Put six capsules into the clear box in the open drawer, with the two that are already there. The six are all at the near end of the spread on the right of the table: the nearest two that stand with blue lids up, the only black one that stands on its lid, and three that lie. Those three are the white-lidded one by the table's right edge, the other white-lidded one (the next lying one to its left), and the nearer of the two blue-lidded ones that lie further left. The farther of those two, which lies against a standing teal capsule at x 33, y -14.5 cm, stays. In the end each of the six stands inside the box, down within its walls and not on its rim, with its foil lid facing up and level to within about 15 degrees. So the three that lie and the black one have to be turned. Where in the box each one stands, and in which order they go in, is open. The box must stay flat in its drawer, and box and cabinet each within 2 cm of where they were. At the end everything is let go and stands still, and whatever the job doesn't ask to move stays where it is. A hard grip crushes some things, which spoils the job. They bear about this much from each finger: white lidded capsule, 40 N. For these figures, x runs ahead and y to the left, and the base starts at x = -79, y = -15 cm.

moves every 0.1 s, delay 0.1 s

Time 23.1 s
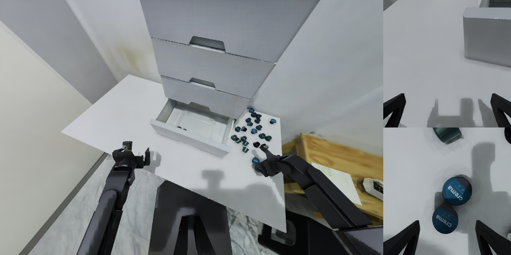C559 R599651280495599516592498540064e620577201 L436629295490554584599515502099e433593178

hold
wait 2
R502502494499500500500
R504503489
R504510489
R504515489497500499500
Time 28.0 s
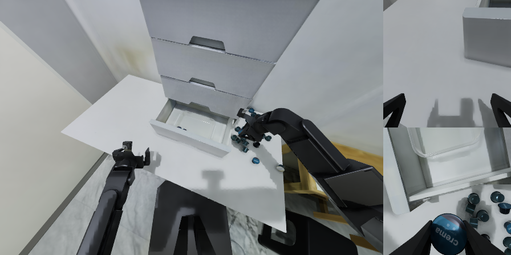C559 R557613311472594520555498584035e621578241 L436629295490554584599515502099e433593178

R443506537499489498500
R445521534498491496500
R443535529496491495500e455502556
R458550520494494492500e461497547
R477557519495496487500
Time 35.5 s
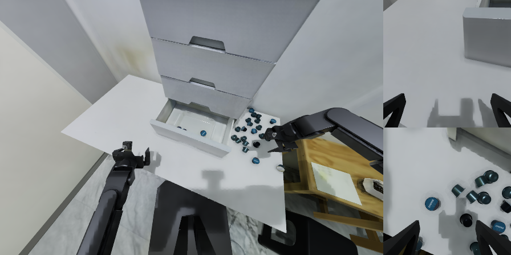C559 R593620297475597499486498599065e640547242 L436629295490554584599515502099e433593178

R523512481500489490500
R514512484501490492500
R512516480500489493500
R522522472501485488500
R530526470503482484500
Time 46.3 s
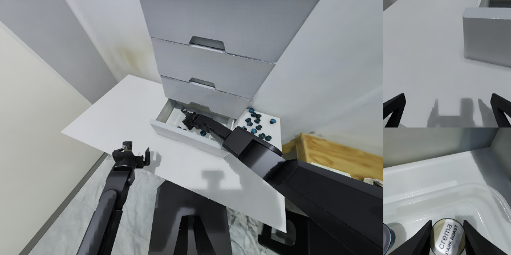C559 R490651354446566552560488579036e568588279 L435629295490554584599515502099e433593178

R501501499500500500515
R501500500500500500510
hold
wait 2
R500494500
R500489499
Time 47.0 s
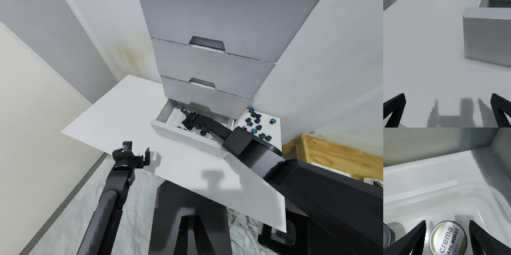C559 R490651354446567552560487579050e568589279 L435629295490554584599515502099e433593178

R499481499
R498476498
R504471496499500501500
R510469493498500501500
R519460487495499499505
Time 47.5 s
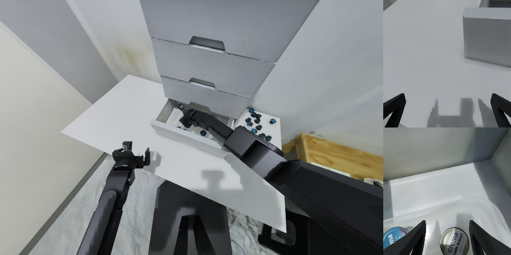C559 R487642352447568550559488580050e570588279 L435629295490554584599515502099e433593178

R524455478491497498505
R534449473492498497506
R544449469492500496500
R553459465493504496500
R560469466495507496500
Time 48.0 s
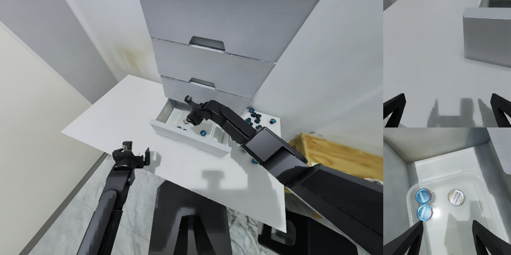C559 R503622339453581535557498582057e586587273 L435629295490554584599515502099e433593178

R563482465495509497500e545501457
R567490466497512496500e544498453
R568494467497514496500
R569495465496512495500
R569494468496513496500
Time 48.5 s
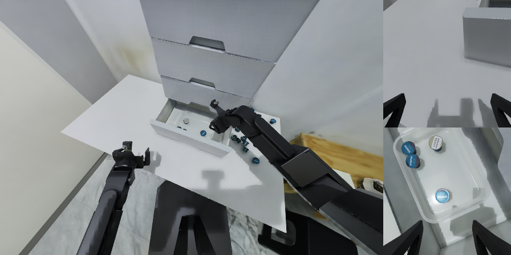C559 R534618324467588534572500569057e607586254 L435629295490554584599515502099e433593178

R568494468496513496500
R569497467495515495500
R569498468494516495500e540464460
R561503472491519495500e530470470
R557507478490522493500
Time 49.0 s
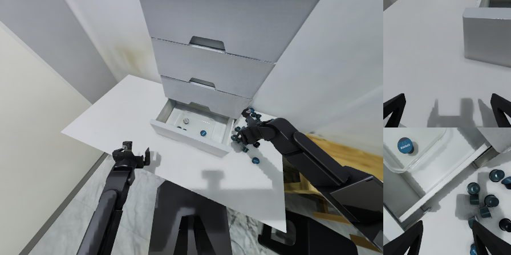C559 R567619309483594531589501545057e624576234 L436629295490554584599515502099e433593178

R536512488490523496500
R522518493488523497500
R513520502489524499500e491509516
R508520506489524501500e491507523
R510518508489522500500
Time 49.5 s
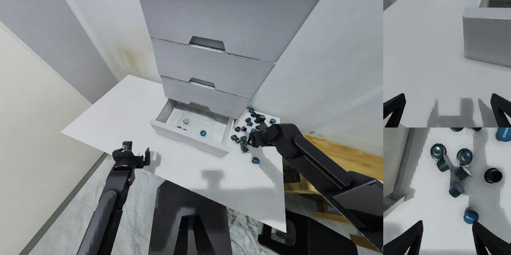C559 R583627304499599515600500503057e625575232 L436629295490554584599515502099e433593178

R509521507489524501500
R506523505488524503500e490506522
R509521507489524503500e494500525
R514517509490522502500
R514518507490522504500
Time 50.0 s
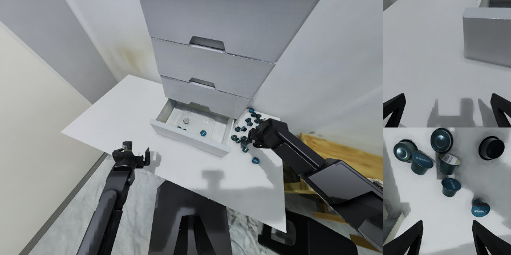C559 R587638305498600494592500461057e620579242 L436629295490554584599515502099e433593178

R504526505493517505500
R503530505497512503500e493504511
R502527502498506502500e498498510
R507520501
R505509503
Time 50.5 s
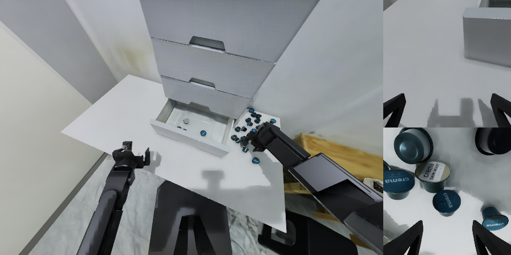C559 R589651305490599486582500443057e616582246 L436629295490554584599515502099e433593178

R500502502
R497498503
R498498503
R498498503
R499497504
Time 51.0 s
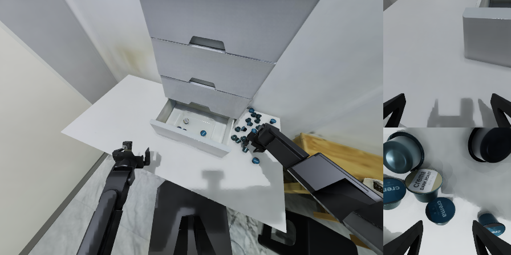C559 R590653305491599485582499443057e616582246 L436629295490554584599515502099e433593178

R499498503
R499498503
hold
hold
hold
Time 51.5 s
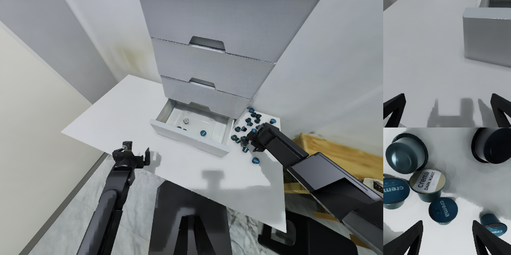C559 R589653306491599486582499443057e615582247 L436629295490554584599515502099e433593178

hold
R499505500
R497511500
R496510499
R498509498
R501509499e503495504
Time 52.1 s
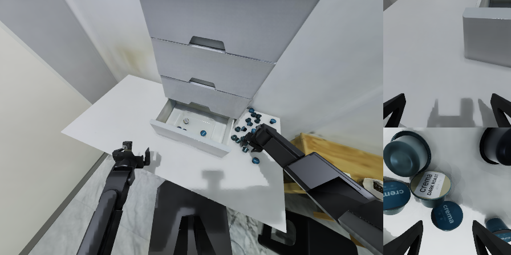C559 R588656306491599486582500443057e614583247 L436629295490554584599515502099e433593178

R501510498e503495505
R506507498
R507506498
R506507497
R505508497
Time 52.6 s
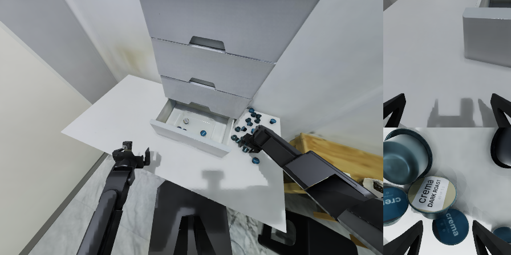C559 R587660306490599486582501442057e613583249 L436629295490554584599515502099e433593178

R503506497
R500504497500501500495
R499502498500501500495
R499501496499500501492e503497501
R500501496499500501492e503496501
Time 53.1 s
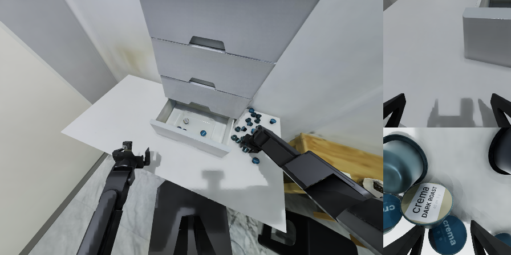C559 R587662306489599487582501442051e613583249 L436629295490554584599515502099e433593178

R505500498500499498492
R504499500501500499492
R504499500500500499492
R503499499500500499492
R503499500500500499492
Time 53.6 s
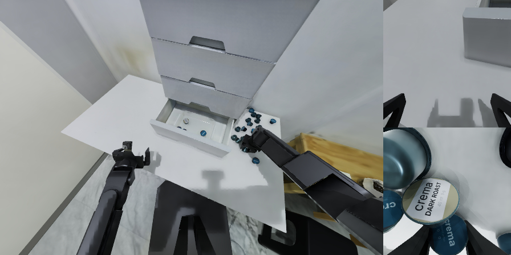C559 R586662306489598486582501442036e613583249 L436629295490554584599515502099e433593178

R502499499500500500492
R502499500500500500495
R501499500500500500506
hold
hold
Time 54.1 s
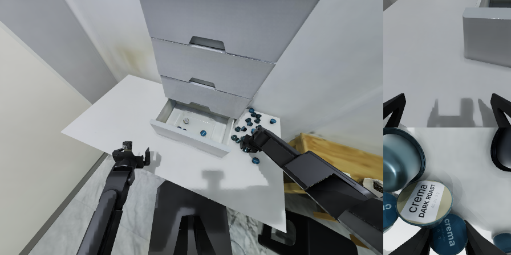C559 R588662306490599486582500442035e614583249 L436629295490554584599515502099e433593178

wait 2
R500488500502500499500
R500476501504500497500
R498459501508495496500
R495451498509491495500
R490458493509483495500
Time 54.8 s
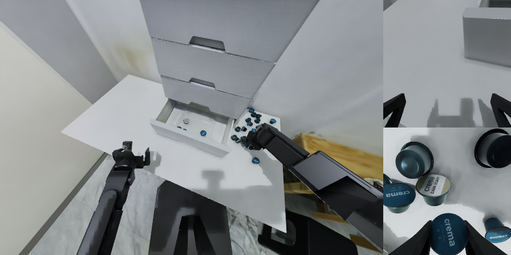C559 R589650308495600493582500443035e618579248 L436629295490554584599515502099e433593178

R486468491509476496500
R483474489508473497500
R486474489508474497500e520475495
R488473490509475498500e520473494
R488471491509474499500
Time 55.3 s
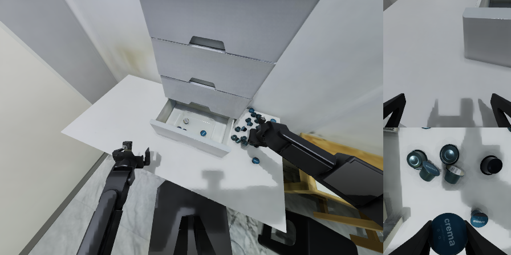C559 R585634306502599510598500479035e628568246 L436629295490554584599515502099e433593178

R487470495510475500500
R488471493509475500500
R485474494509475501500
R482475496509475502500
R469480503509476503500
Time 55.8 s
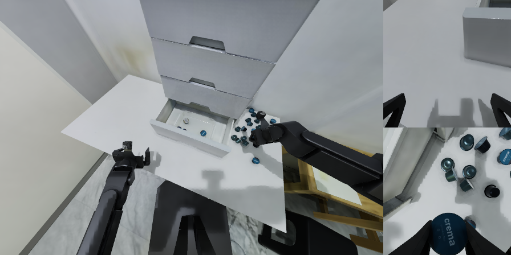C559 R578620306493596527597500525035e635556244 L436629295490554584599515502099e433593178

R459482511510477504500
R444485523511479506500
R432490530511481508500
R425497531509482509500e465543532
R433501532508485507500e462539533
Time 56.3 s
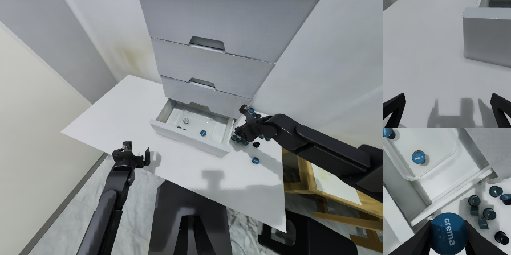C559 R555612314473589537579499561035e631560251 L435629295490554584599515502099e433593178

R436503534507488508500
R436501536508487508500
R438509536507489507500
R439516536508491507500
R445530536509494507500
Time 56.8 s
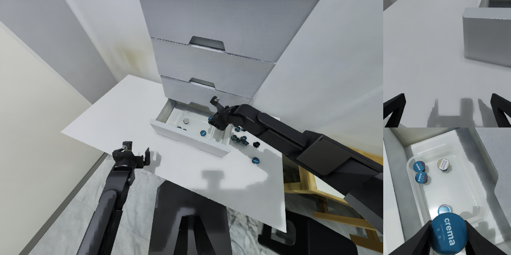C559 R523613330451577541562498578035e612573267 L435629295490554584599515502099e433593178

R452541536509497506500
R465555533509502503500
R473560532509505502500e451526505
R482558521505505502500e458523501
R489557512502506502500
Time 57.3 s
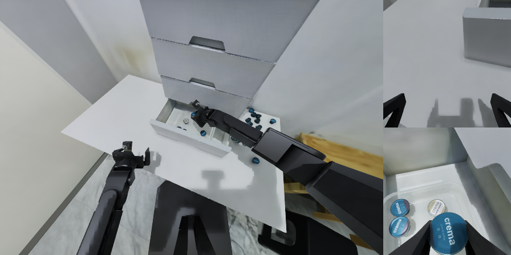C559 R503630348442560555561486578035e592582276 L435629295490554584599515502099e433593178

R499550503500504499500
R501543497497502498500
R498532493497500499500
R495527492497500499500
R492520493
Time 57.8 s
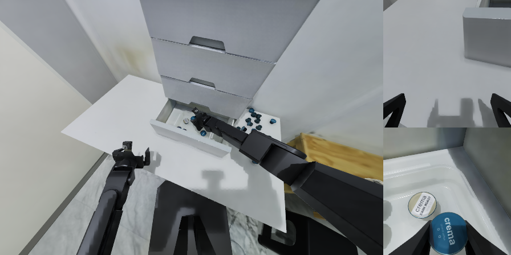C559 R504647353445558560565485575035e583586277 L435629295490554584599515502099e433593178

R491516492
R491511492
R492507492
R491505493
R490505492
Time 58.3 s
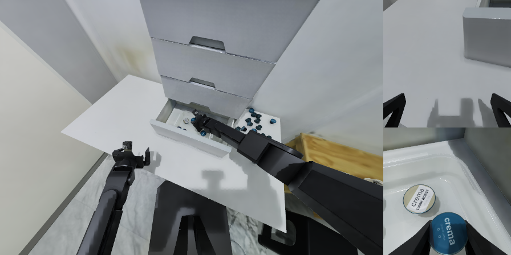C559 R505650353446559560565485574035e581586277 L435629295490554584599515502099e433593178

R491505493
R490505493
R492505493
R496504494
R500503496
hold
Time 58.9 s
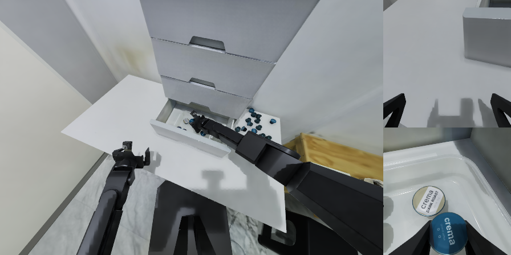C559 R502651351445559559565486575035e580587277 L435629295490554584599515502099e433593178

hold
hold
R500500500500500500520
R501500500500500500520
R501500500500500500513
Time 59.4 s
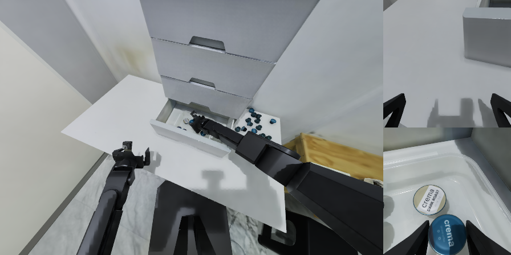C559 R502652351445559559565486575047e580587277 L435629295490554584599515502099e433593178

hold
hold
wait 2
R500495500
R500491499
R498483499
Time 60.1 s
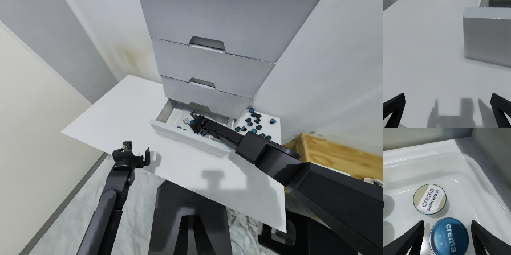C559 R502652351445560558564486575054e580587277 L435629295490554584599515502099e433593178

R497475499
R501469499
R504464498500500501500
R509458491496498501500
R512452486494496501500
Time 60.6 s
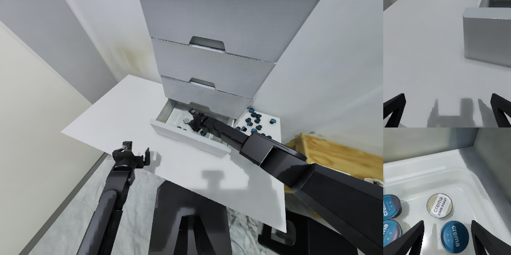C559 R501642347445563555563487577054e586586275 L435629295490554584599515502099e433593178

R524445480493494500500
R532440475492493498500
R543444476494494496500
R548450477495494495500e547474483
R555463479496496494500e546473479
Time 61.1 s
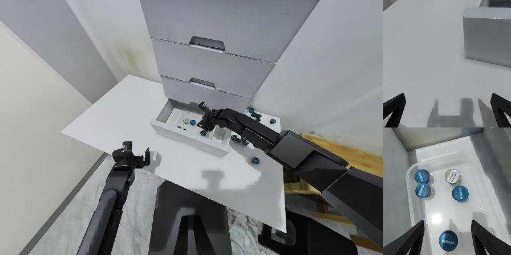C559 R517624332446577535554500584054e605578270 L435629295490554584599515502099e433593178

R560472481498499494500
R565489474495499491500
R566494474495499491500
R564496478496500491500
R566498479495501490500
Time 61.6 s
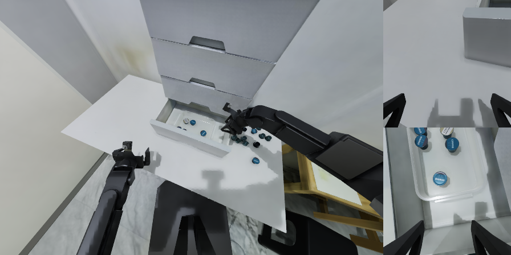C559 R547618321457586526551500586054e625564259 L436629295490554584599515502099e433593178

R565508481493502489500
R564516486493504487500e517480480
R561530492491507486500e507493488
R559539496491509486500
R553543502491510487500
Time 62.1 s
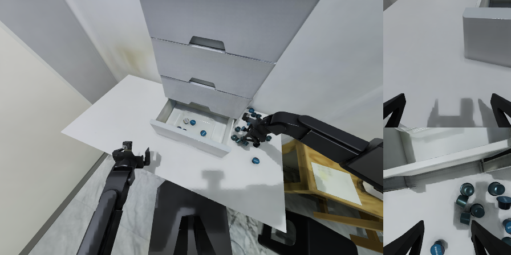C559 R576627314476596515555500583054e634554251 L436629295490554584599515502099e433593178

R545547502490510488500
R526544504493507492500
R506538506497504497500
R499527507
R500520506
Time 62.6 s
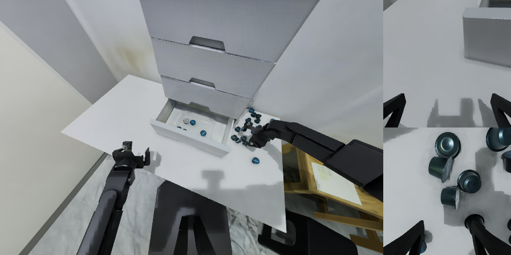C559 R592648313493600506564500577054e631560253 L436629295490554584599515502099e433593178

R500509505
R498502504
R497497505
R497497505
R497497505
R497497505
R497497505
R497497505
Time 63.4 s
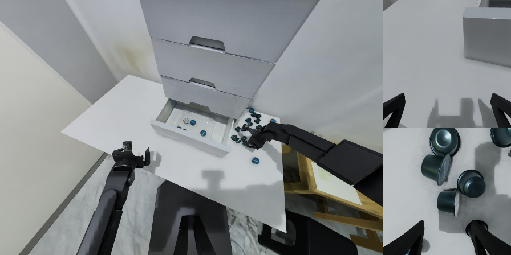C559 R593652314493600506565500576054e629562254 L436629295490554584599515502099e433593178

R498497504
R499498503
hold
hold
hold
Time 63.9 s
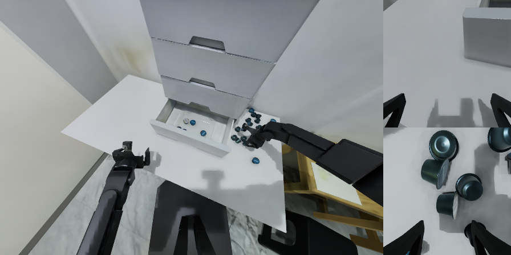C559 R592652315493600507565500576054e628562255 L436629295490554584599515502099e433593178

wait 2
R498507500500498500500
R497513500499497500500
R498512499
R500509500
R503508501
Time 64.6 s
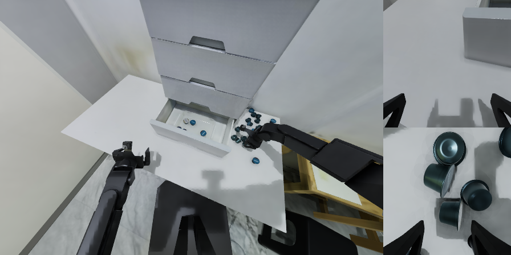C559 R590655315492600505563501578054e627564257 L436629295490554584599515502099e433593178

R503509500
R500508500
R501508500
R501508500
R501507500
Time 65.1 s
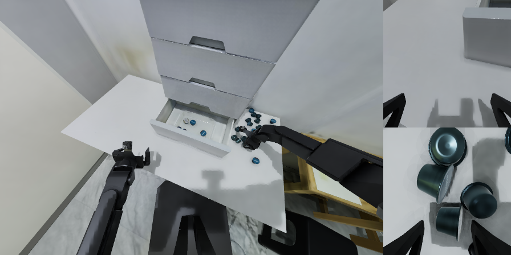C559 R591660315492600506563501578054e625566258 L436629295490554584599515502099e433593178

R501504500
R501501500500500499495
R502500500501500499495
R501500500501499500492
R500499499500499500492
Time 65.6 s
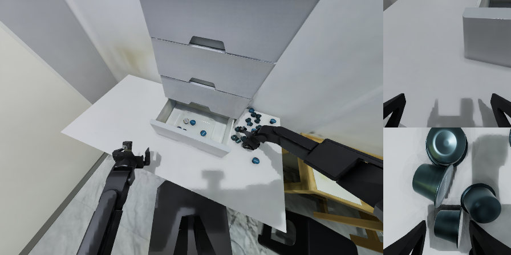C559 R591661315493600506563500578049e624567258 L436629295490554584599515502099e433593178

R501499499500500499492
R501499500500500500492
R500500499500500500492
R501500500500500500492
R500499499500499500492
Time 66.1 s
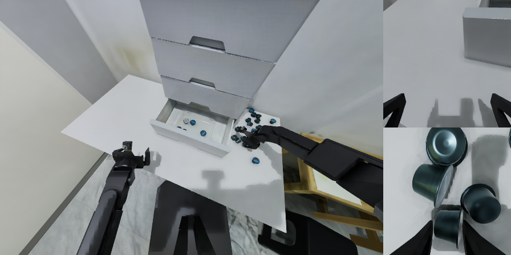C559 R591661315493600506563500578032e624567258 L436629295490554584599515502099e433593178

R501499499500500500492
R501500500500500500492
R502500499500500500495
R501500500500500500495
R501500499500500500506
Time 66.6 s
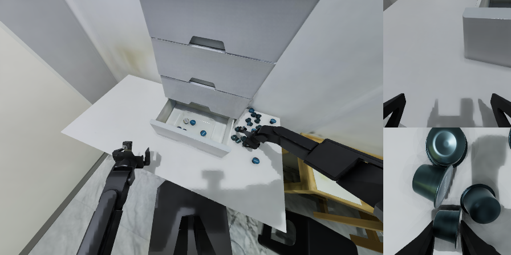C559 R591661315493600506563500578028e624566258 L436629295490554584599515502099e433593178

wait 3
R500490499
R500481499
R497474493501495501500
R499472487501492500500
R497484476500487500500
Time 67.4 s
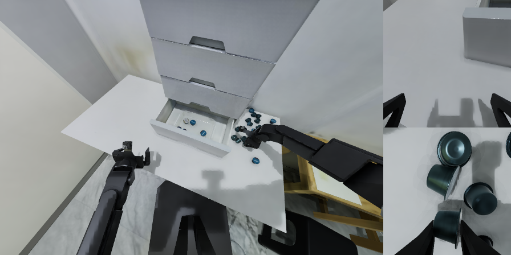C559 R590655314493600506559499581028e627564257 L436629295490554584599515502099e433593178

R492498466500483501500
R493510465499485500500
R495514468497488500500
R499514482498493500500
R500514489
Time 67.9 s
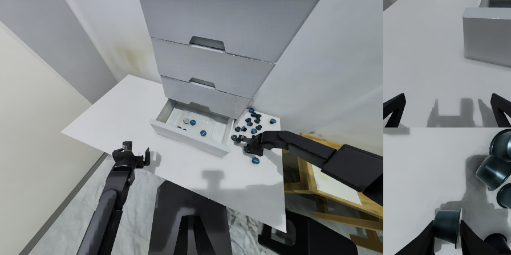C559 R587655303491600505538499592028e630561253 L436629295490554584599515502099e433593178

R501515491
R502515490
R498511492
R495507494
R497506494
